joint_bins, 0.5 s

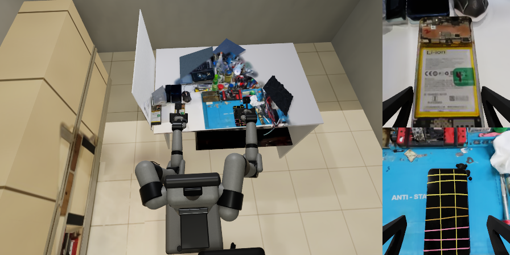R joints -8 26 10 -98 18 61 -11, 564 -370 100, 64 -1 -76, -1 -100 0, 89. L joints 7 -21 -7 -97 -24 54 -4, 586 56 57, 71 -6 -71, -9 -100 0, 75. Camera -158 4 1315, 46 -2 -89, -6 -100 -1

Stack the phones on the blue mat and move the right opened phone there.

128 128 128 128 128 128 128 254 128 127 117 134 127 127 127 95
